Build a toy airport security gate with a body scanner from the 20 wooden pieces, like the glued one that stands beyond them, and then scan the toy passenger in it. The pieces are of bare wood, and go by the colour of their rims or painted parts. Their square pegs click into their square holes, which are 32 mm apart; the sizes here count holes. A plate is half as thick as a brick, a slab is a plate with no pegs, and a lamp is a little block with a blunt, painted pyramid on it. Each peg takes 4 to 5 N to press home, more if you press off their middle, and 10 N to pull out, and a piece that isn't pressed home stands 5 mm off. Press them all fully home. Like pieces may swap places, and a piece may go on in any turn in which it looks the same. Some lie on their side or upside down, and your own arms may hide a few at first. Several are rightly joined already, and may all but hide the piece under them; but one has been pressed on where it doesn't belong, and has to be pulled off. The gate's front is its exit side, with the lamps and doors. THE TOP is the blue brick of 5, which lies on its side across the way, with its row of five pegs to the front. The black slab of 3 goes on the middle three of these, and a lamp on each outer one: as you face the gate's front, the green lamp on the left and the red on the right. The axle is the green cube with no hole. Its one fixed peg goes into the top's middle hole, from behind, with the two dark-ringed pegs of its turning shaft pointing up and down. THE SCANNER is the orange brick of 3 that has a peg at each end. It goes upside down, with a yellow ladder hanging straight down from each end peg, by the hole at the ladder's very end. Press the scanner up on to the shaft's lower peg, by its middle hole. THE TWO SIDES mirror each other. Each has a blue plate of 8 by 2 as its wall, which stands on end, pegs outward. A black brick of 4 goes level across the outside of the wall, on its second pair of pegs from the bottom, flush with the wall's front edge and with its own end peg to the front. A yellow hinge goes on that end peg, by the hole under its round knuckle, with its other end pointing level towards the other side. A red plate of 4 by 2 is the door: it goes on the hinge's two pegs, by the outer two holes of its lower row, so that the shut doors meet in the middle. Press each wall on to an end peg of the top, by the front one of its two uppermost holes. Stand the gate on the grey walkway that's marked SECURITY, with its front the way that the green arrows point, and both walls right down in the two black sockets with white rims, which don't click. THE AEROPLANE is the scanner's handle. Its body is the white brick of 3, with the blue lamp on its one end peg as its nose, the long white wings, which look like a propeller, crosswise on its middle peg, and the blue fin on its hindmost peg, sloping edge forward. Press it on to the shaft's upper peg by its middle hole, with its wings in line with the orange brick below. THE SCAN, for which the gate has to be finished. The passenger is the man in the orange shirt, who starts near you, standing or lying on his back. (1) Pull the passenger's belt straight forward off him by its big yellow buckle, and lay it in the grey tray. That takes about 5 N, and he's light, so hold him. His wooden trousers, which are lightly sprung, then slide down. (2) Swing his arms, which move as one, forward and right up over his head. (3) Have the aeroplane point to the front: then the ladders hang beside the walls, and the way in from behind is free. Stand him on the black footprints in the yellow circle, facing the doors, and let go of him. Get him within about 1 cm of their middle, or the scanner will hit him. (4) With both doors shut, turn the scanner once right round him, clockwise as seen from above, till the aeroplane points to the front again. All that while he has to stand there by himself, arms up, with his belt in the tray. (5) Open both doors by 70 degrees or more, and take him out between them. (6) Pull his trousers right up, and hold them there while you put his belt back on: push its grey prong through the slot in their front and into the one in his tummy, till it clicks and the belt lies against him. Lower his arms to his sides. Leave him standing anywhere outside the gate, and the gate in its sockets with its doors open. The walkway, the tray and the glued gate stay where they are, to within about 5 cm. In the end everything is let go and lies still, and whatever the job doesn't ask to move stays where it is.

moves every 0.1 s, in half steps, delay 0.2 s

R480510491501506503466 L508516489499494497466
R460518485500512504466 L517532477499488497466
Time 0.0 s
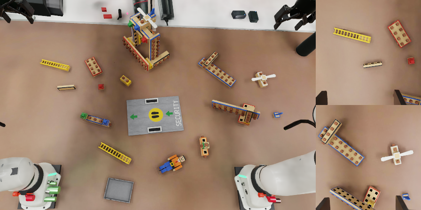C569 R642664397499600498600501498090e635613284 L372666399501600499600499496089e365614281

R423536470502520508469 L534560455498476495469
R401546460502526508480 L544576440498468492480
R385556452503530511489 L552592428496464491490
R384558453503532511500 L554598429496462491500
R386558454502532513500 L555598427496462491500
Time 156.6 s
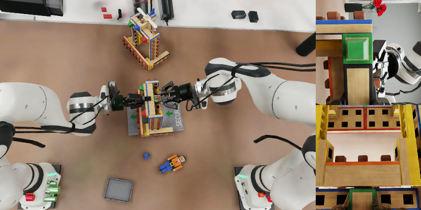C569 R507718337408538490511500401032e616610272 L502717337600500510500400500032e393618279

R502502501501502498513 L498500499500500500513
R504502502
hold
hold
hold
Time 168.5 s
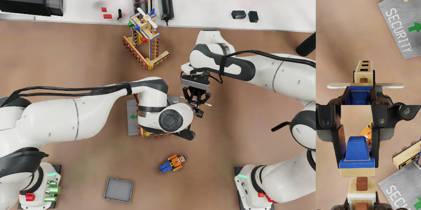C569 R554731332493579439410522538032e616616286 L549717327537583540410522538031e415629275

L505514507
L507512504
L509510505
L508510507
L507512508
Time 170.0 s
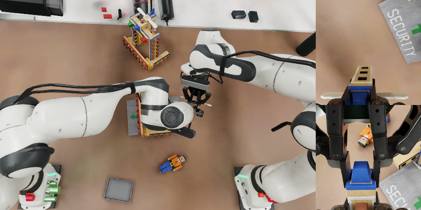C569 R554731332494579439410522538032e616616285 L551724329538584538411523539031e418633277

R500500500500500500490 L500500500
hold
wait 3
L499500502500500500520
L499500502500500500520
L499500502500500500520
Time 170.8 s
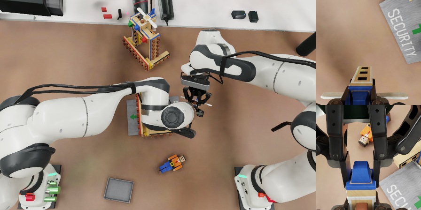C569 R554731332494579439410522538032e616616285 L551724329538584539411523539031e418633277

L500500500500500500513
hold
hold
hold
hold
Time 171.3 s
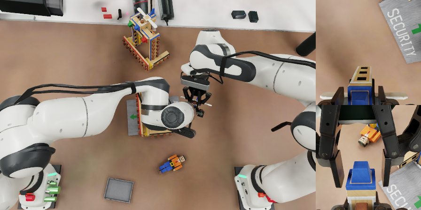C569 R554731332494579439410522538032e616616285 L551724329538584539411523539051e417632277

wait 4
L491480491
L483460482
L454434475497498501500
L435426476
L404424484494494503500
L384426487491488504500
R490482501504504493490 L370436489488488505500
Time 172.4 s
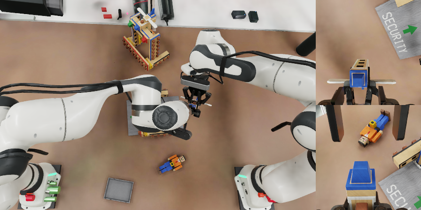C569 R554731332494579439410522538032e616615284 L539708324537585538409523536051e404622271

R480464503508510489490 L366444487488488505500
R455430503519518474490 L363464488488488505500
R440410502524526463490 L362468487490488506500
R418404504533532456490 L360482486490486506500
R416412509536536454490 L357490487490486506500
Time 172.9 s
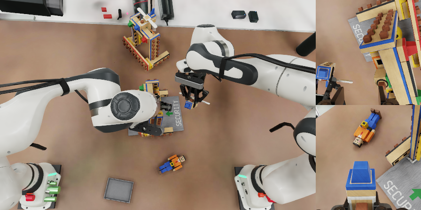C569 R545718333500586450421531553032e614615281 L504694322528590534405521522051e378611256

R411430513543540455490 L359508487490486506500
R404438514546544457490 L359518487491486504500
R399458514551546460490 L362532487491486504500e419516431
R401472515553548461490 L363540488491486504500e425522432
R410498515548542469490 L369556498493486505500
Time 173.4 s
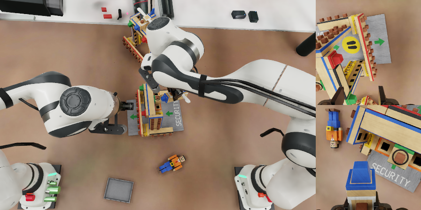C569 R524701335521595479457528586032e602619280 L470695319519593531402517507051e357610242

R422514515544534478490 L380568503493486505500
R459522512526520489490 L397568497494490503500
R484526505510508494490 L411558488496492503500
R502514505 L439536483
R499504506 L457526491499496502500
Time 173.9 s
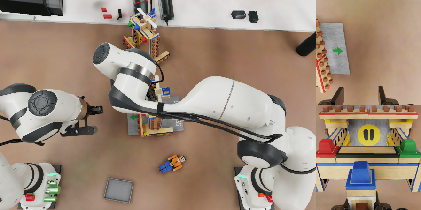C569 R505704337540592504489501599032e580635282 L436712317510596526401512493051e342616229

R497496501 L485510499
L496504503
L504496502
L502498501
hold
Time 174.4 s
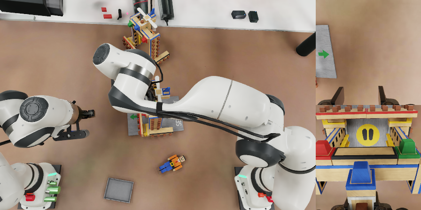C569 R505705337539592503489501599032e580636282 L431715316508596526401511492051e338619225

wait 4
R497506501
R494510503501502503490
R495514502
R497516501
R499514497
R498514499
R500514500
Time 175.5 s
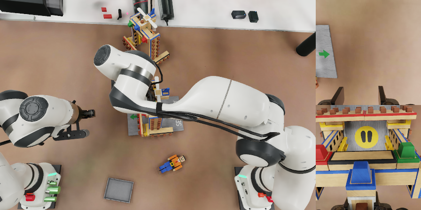C569 R505708338539592504490500600032e580636283 L431715316509596526401511492051e338619225

R500516500
R498514499
R498518499
R498520499
R498520499
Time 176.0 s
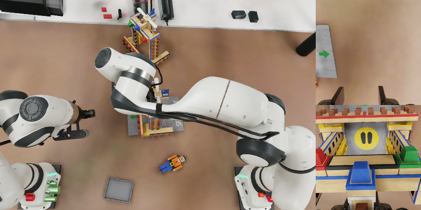C569 R505710338539592504490500600032e580636283 L431715316509596526401511492051e338619225

R500500500
hold
hold
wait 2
R500500500500500500514
R500500500500500500514
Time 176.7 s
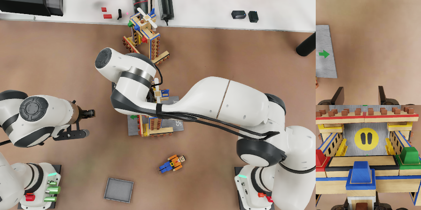C569 R505710338538592504490500600032e580635283 L431715316509596526401511492051e338619225

R500500500500500500514
R500500500500500500508
hold
hold
hold
